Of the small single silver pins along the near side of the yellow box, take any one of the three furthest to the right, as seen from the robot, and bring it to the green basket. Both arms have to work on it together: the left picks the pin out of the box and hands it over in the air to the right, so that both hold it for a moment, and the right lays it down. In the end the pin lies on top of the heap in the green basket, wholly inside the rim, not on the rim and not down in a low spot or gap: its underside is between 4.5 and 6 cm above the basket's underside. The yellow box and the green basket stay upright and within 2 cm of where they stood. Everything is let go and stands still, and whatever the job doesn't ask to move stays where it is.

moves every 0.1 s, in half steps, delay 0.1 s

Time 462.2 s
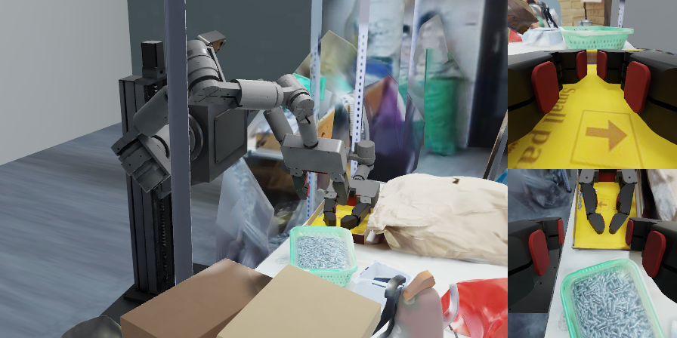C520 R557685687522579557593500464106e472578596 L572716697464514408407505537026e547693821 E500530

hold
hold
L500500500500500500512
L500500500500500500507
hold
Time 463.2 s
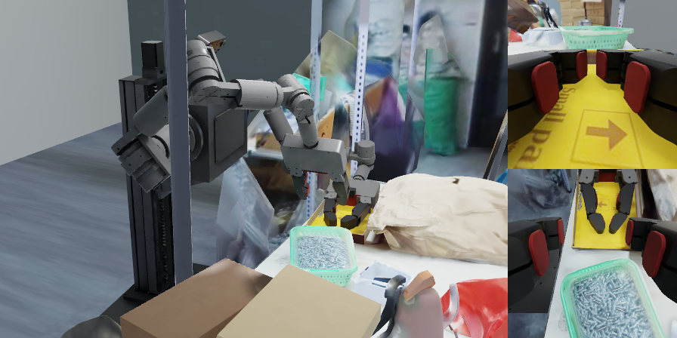C520 R557685687522579557593500464106e472578596 L572717698464514408407505537015e547693821 E500530

L500492500500500500540
L500484500500500500540
L500480500500500500540
L500480500500500500540
L500484500498500501535
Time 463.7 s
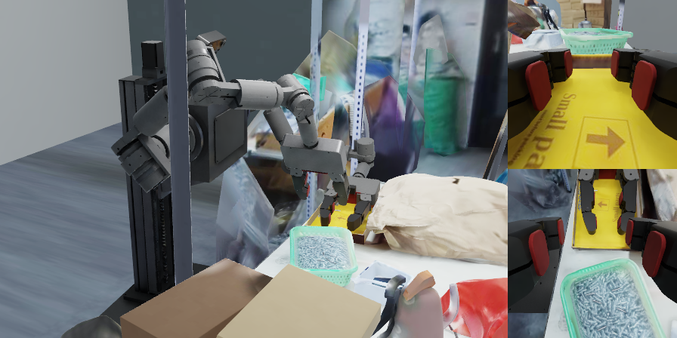C520 R557685687522579557593500464106e472578596 L572713697464514408407505537091e547693821 E500530

L500488500498500501517
L500494500
hold
hold
hold
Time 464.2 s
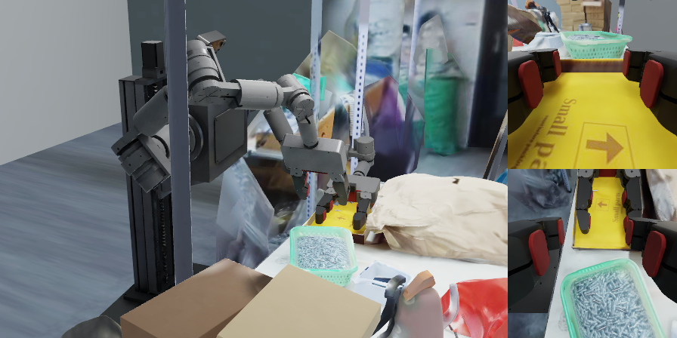C520 R557685687522579557593500464106e472578596 L571712697464514408407505537106e547693822 E500530

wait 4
R500498500500500500495
R500498500500500500495
R500500500500500500495
R500500500500500500495
R498500501500500500495
R500500500500500500495
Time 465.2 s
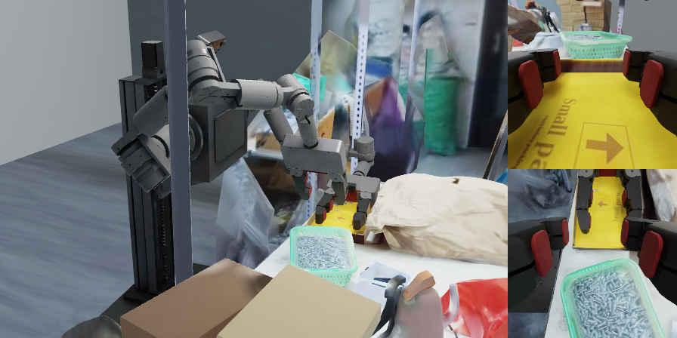C520 R557685687522579557593500464045e472578596 L571712697464514408407505537106e547693822 E500530

R500500500500500500495
R500500500500500500495
R500500500500500500495
R500500500500500500495
R500500500500500500495
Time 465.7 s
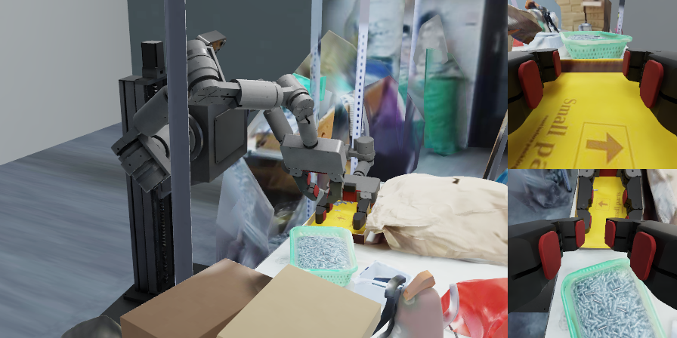C520 R557685687522579557593500464045e472578596 L571712697464514408407505537106e547693822 E500530

R500500500500500500495
R500500500500500500495
R500500500500500500495
R500500500500500500496
R500500500500500500495
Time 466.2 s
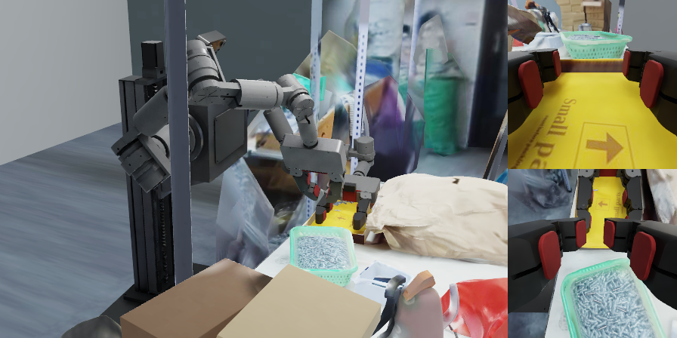C520 R557685687522579557593500464003e472578596 L571712697464514408407505537106e547693822 E500530

R500500500500500500496
hold
hold
R500500500500500500509
R500500500500500500496
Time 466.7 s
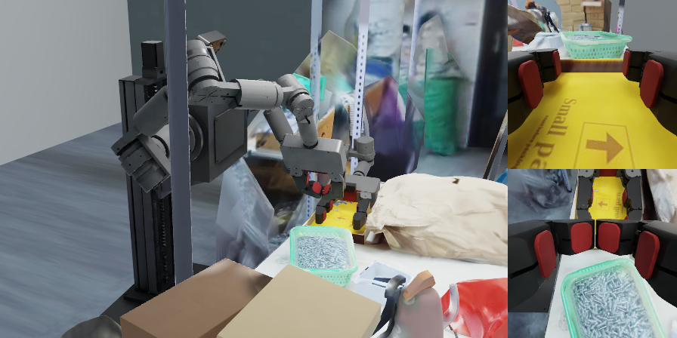C520 R557685687522579557593500464001e472578596 L571712697464514408407505537106e547693822 E500530

hold
hold
R500500500500500500506
R500500500500500500506
R500500500500500500506
R500500500500500500505
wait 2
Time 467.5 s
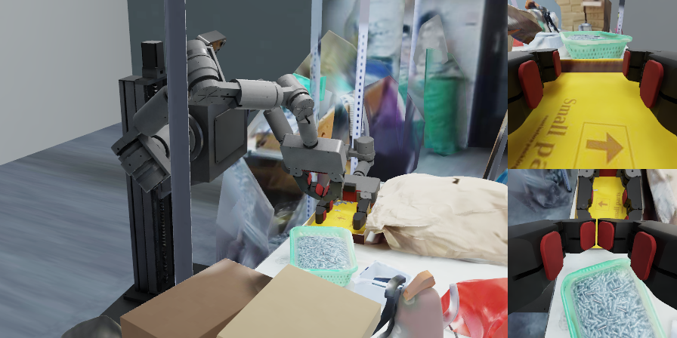C520 R557685687522579557593500464002e472578596 L571712697464514408407505537106e547693822 E500530

hold
R500500500500500500505
hold
hold
hold
R500500500500500500505
R500500500500500500505
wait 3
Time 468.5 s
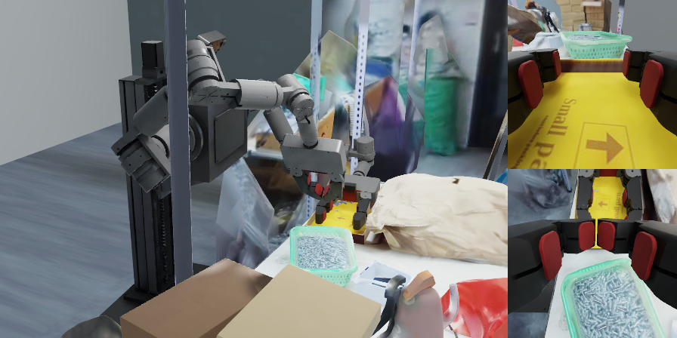C520 R557685687522579557593500464002e472578596 L571712697464514408407505537106e547693822 E500530

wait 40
R500500500500500500505
R500498500500500500505
hold
hold
hold
hold
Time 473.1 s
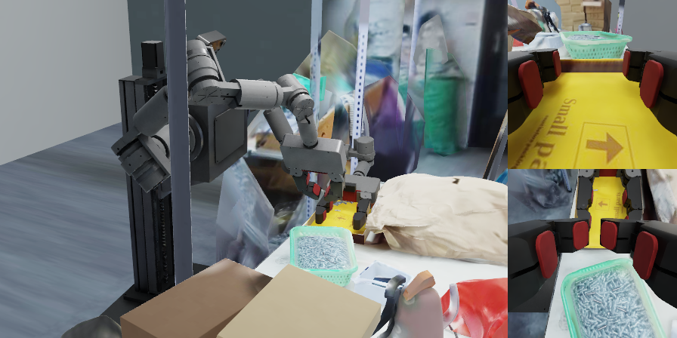C520 R557685687522579557593500464003e472578596 L571712697464514408407505537106e547693822 E500530

hold
hold
hold
hold
hold
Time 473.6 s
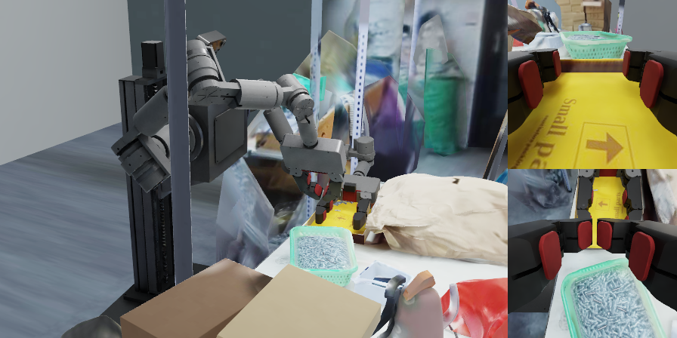C520 R556685687522579557593500464003e472578596 L571712697464514408407505537106e547693822 E500530

hold
hold
hold
hold
hold
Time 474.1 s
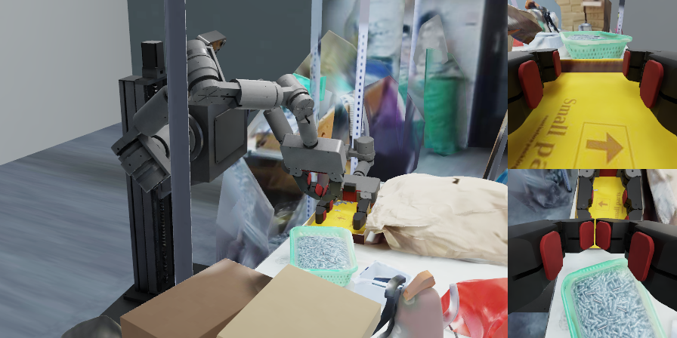C520 R556685687522579557593500464008e472578596 L571712697464514408407505537106e547693822 E500530

hold
hold
hold
hold
hold
